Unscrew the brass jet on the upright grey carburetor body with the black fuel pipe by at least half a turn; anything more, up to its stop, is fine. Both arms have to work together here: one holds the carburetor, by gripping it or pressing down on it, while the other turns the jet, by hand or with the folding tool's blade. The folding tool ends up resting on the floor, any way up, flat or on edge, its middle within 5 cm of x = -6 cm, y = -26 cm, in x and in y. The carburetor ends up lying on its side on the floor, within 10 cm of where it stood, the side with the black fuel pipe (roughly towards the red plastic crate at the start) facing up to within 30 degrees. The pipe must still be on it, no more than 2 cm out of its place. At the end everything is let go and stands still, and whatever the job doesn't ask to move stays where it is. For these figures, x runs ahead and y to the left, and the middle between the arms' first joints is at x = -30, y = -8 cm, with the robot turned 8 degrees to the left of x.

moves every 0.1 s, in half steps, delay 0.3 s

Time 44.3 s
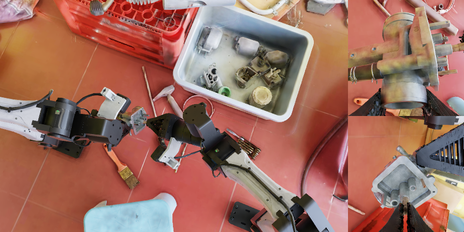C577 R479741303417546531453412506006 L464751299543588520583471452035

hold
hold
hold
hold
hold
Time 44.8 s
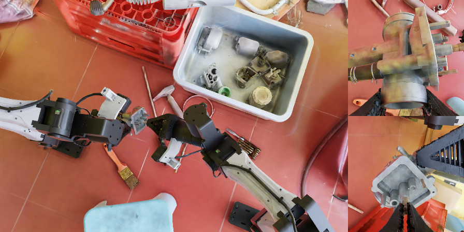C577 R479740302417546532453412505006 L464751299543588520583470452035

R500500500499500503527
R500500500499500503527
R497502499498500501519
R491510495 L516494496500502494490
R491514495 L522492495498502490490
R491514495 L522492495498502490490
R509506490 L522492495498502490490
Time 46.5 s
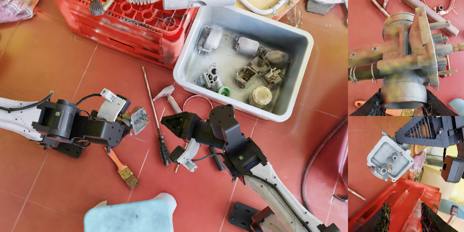C577 R493729301416542535462409519031 L463754298544587522581473448035

R544484480448518510500 L498556494539532491490
R536480481456514509500 L500554494540532488490
R521482483470508506500 L502552495540532488490
R513486484480504504500 L502550495540530488490
R508490488486502502500 L504532500532520489490
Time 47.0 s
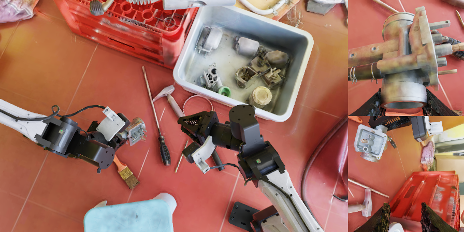C577 R502727300417544534473415545031 L460767295549583528568485428035

R507490491489502500500 L505526502529518491490
R508488493493502499500 L504526505527516493490
R507488495 L500532504528516495490
R507490495 L496532506527514498490
R505496496 L497524508520508496490
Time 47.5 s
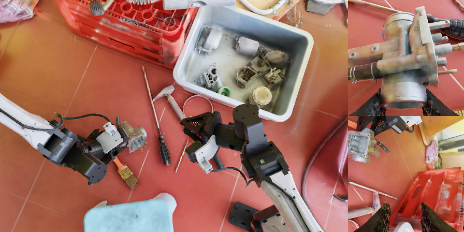C577 R504726299417546531475419553031 L460776293559575532552495415035

R503502497 L500520511516502496490
L499520513512500497490
L497518514513500499490
L493518514511500500490
L494520513512500502490
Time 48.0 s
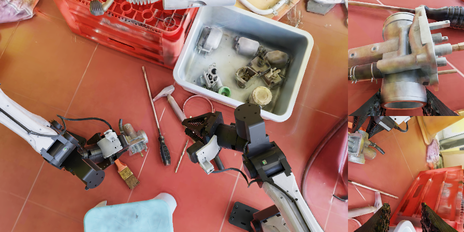C577 R504725298417547531475420555031 L460781292562571533546501411035

L493518514512498502490
L491516515512498502490
L491510515512498502490
L489508515510498503490
L490510517510498503490
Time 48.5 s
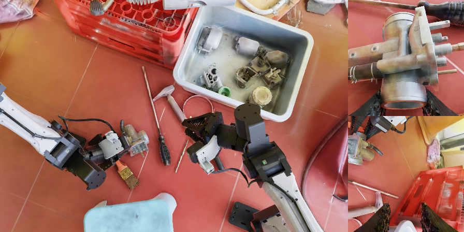C577 R504725298417547531475420555031 L461783292563570533546501411035

L490510517510498503490
L489508515510498503490
L491506510506500504490
L492506507
L493506505
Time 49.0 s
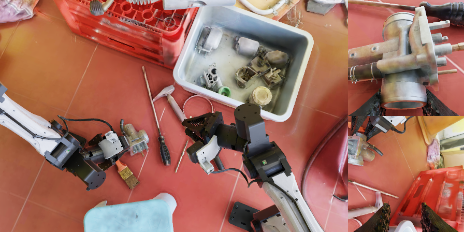C577 R504725298417547531475420555031 L461783293563569535546503411035

L493506505
L494504502
L494504502
L494504502
L494504502
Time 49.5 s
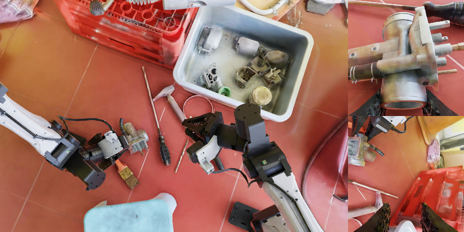C577 R504725298417547531475420555031 L461783294563568536546504411035

L494504502
L494504500
L496504500
L496504500
L497504499
L497504499
L497504499
L497504499
L497504499
L497504499
L497502499
L497504499
L497504499
L497502499500500500527
L497502499500500500527
L497502499500500500523
hold
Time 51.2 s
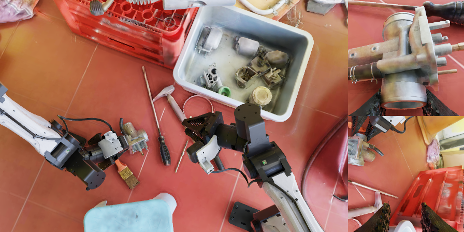C577 R504725298417547531475420555031 L460783294563568536546505411036

L506496498
L506496498
L500488496
L495480493497498499500
L489454489496498502500
L487430484495498504500
L493394483490498508500
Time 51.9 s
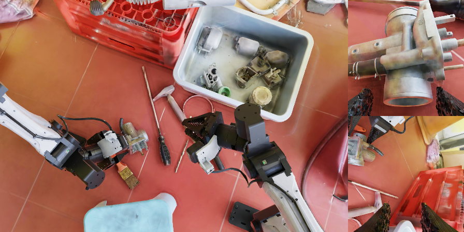C577 R504725298417547531475420555031 L459784294562569537545507411060

L489380494490498517500
L484392504492498523500
L479414511495498526500
L475458512503500523500
L480482508505502517500
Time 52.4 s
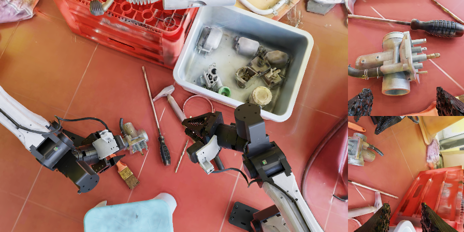C577 R504725298417547531475420555031 L459767290562572531545500411060

L485496506505502511500
L496492502500502506500
L501490497
L506488498
L506488498
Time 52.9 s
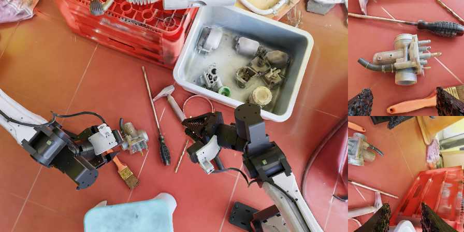C577 R504725298417547531475420555031 L456761292554578532546505411060

L506490498
L504496498
hold
hold
hold
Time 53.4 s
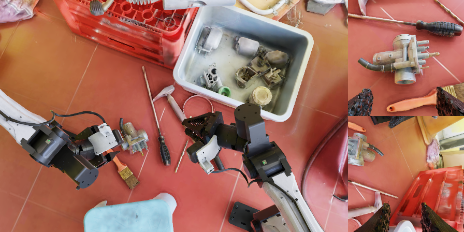C577 R504725298417547531475420555031 L456759291554579531545504411060

hold
hold
hold
hold
hold
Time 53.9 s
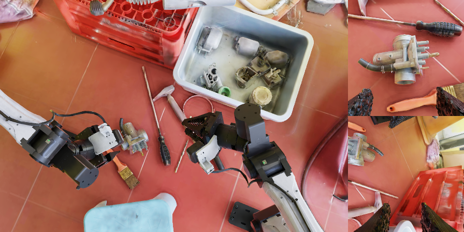C577 R504725298417547531475420555031 L456759291554579531545504411060

hold
hold
hold
hold
hold
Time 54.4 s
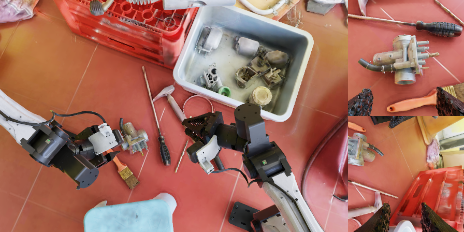C577 R504725298417547531475420555031 L456759291554579531545504411060

hold
hold
hold
hold
hold
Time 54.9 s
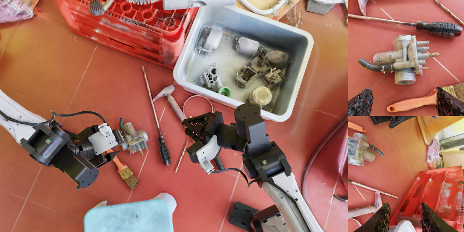C577 R504725298417547531475420555031 L456759291554579531545504411060

done
